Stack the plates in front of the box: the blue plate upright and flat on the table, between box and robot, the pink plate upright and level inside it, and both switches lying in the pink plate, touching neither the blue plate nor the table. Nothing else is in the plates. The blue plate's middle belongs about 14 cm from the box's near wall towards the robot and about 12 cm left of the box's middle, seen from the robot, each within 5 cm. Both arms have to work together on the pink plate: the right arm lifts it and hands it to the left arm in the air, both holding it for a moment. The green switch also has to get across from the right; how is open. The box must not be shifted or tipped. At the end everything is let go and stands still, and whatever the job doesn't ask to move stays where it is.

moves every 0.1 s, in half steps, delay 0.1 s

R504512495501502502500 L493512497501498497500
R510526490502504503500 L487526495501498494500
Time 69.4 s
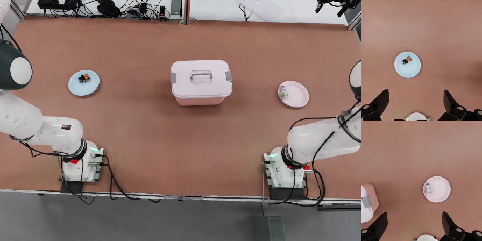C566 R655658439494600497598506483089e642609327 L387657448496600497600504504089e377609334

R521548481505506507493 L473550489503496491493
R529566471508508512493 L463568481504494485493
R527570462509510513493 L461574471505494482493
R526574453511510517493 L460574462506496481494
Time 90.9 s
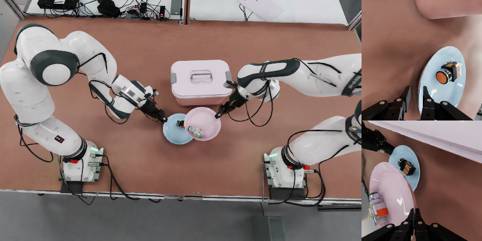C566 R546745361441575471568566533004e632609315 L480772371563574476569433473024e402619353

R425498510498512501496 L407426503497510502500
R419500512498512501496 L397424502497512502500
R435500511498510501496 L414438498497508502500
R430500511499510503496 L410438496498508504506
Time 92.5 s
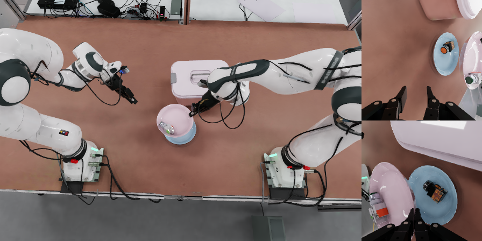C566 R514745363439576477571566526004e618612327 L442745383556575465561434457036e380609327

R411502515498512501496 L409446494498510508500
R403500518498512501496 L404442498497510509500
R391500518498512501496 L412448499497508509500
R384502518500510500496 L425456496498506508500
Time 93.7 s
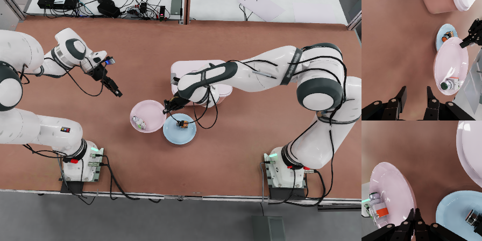C566 R479745368437575482573566519004e600623339 L425734386551576460559435452036e376608319

R436498517501508502496 L483494485
R441498516501508502496 L489498488
R448498516499508503496 L493504490
R454498514499506503496 L498504494
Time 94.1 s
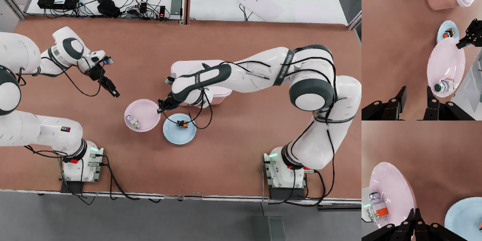C566 R473745368437576484573566518004e596626340 L423733385550577460560436453036e376609317

R459498514499506503496 L499504498
R461498514501506502496 L501504502
R460496513501506502496 L501502504
R463496510501506502496 L501502504
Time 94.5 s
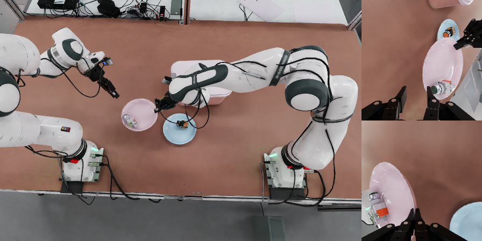C566 R470745369436575484573566518004e594628341 L423733384550577460561436453036e375609316

R465496509501506502496 L501502504
R471498510501506502496 L502502503
R475498510501506502496 L502502503
R478498510 L502502503
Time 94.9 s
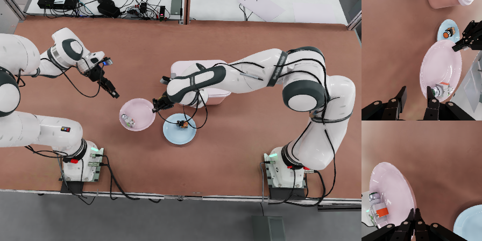C566 R468745369436576484573566517004e593629341 L423733384550577460561436453036e375609316

R481498511 L502502503
R482496510 L502502503
R482496510 L502502503
R485496506
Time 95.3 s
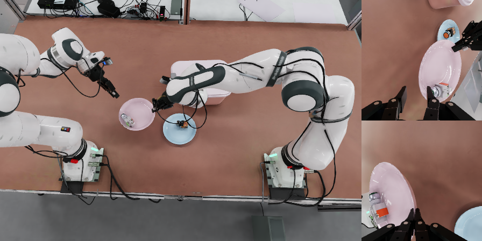C566 R467745370436575485574566517004e593629341 L422733384550577460561436453036e375609316

R488498503
R494500502
hold
hold
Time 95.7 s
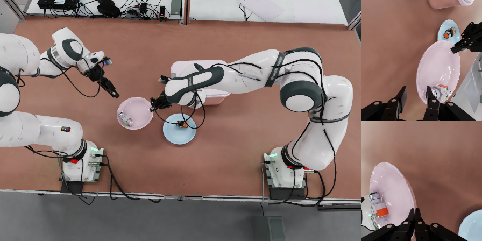C566 R465745371435575486573566516004e592630341 L422733385550577460561436453036e375609316

hold
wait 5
L506514498
L512526497
L519540489500500500506
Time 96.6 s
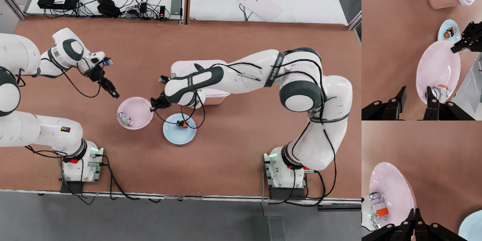C566 R465745371435575486573566516004e592630341 L423734385549577460561436453036e376609317

L526546485500500500506
L528546481501498497505
L524534481
L519526482
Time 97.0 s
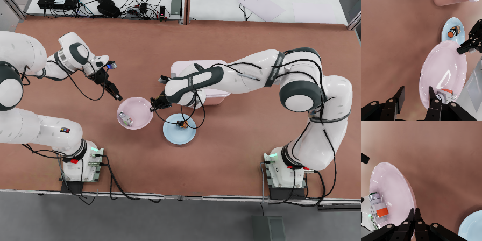C566 R465745371435575486573566516004e592630341 L426741383548578459561437452042e376608321

L519520485
L519518485
L518516483
L516516484
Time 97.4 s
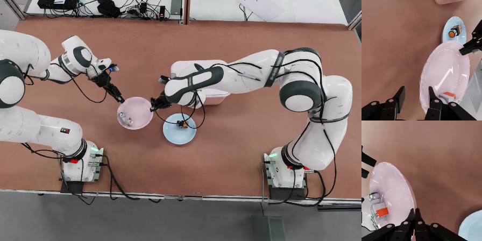C566 R465745371435575486573566516004e592630341 L427743382548578459561437452042e377608323

L516514484
L516514484
L514512485
L511508488
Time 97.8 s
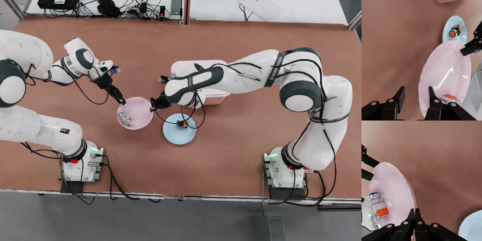C566 R465745371435575486573566516004e592630341 L429745381548578459561437452042e377608324

L508506490
L507504493
L507502493
L504502492
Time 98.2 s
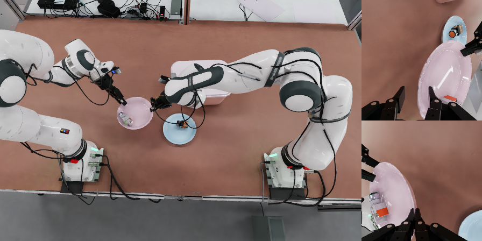C566 R465745371435575486573566516004e592630341 L430746380549577460561436453042e378608325

L501500494
hold
hold
L498496501
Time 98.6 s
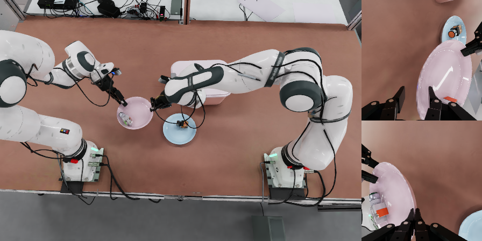C566 R465745371435575486573566516004e592630341 L430746380550577460561436453042e378608324

L498496501
L498496501
L498496501
L500496500
L500496500
L498496501
L498496501
L497496499
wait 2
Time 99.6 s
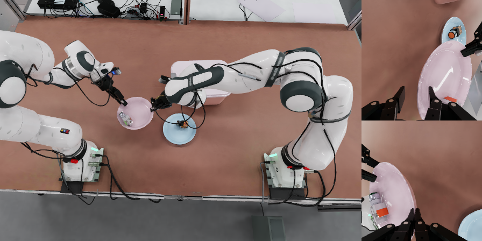C566 R466745371435575486573566516004e592630341 L430746380550577461561436453042e378608324

L499500496
hold
hold
L500500500498502501460
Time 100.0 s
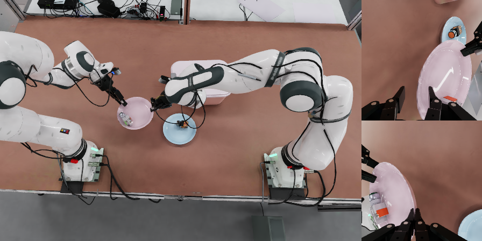C566 R466745371435575486573566516004e592630341 L430746380550577461561436453042e378608323

L500500500498502501460
L500500500498502501460
L500500500500500500476
L500500500500500500491
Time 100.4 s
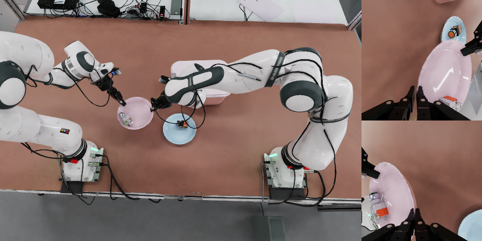C566 R466745371435575486573566516004e592630341 L430746380550577460561436452006e378608323

hold
hold
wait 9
R500500500498500501514
R500500500498500501506
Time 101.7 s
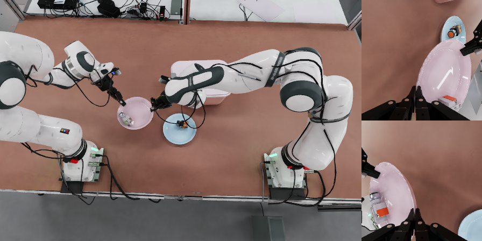C566 R466745371435575486573566516004e592630341 L430746379550577460561436452004e378608323

R503498501498500501517
R506494501500500500507
R521482503502498499512
R534468501503496498506
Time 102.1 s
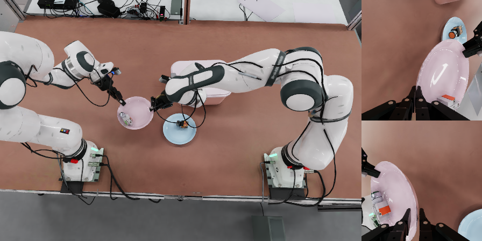C566 R466744371435575486573566515021e593629341 L430746380550577461561437452004e378608323

R548472499507488493506
R558480497510480490500
R561500490514472485506
R560516486518468480500
